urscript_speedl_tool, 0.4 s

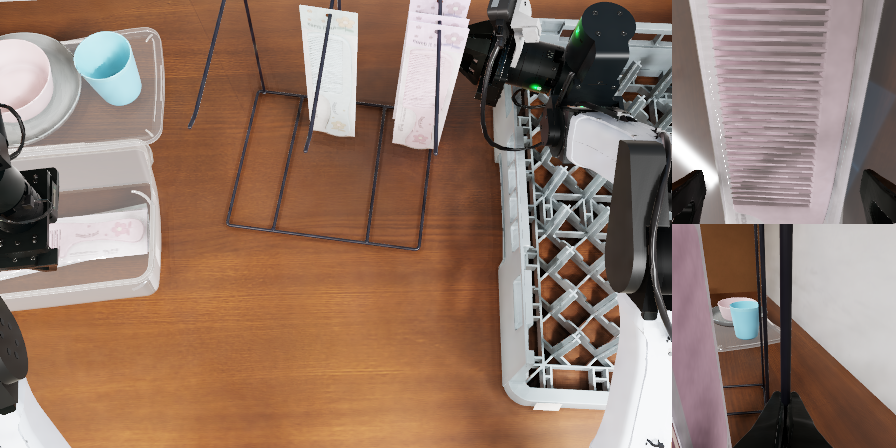R 123 719 518, -95 0 30, 30 -3 95, 4. L -361 852 316, 1 100 -1, -13 1 99, 76. Camera 892, 0 93 37, 100 0 0

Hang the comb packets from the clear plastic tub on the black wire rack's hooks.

speedl(in_tool([0.000, 0.000, 0.000, 0.00, 0.00, 0.00]), a=5) # right
rq_move(255) # right
speedl(in_tool([0.000, 0.000, 0.000, 0.00, 0.01, 0.00]), a=5) # left
rq_move(159) # left
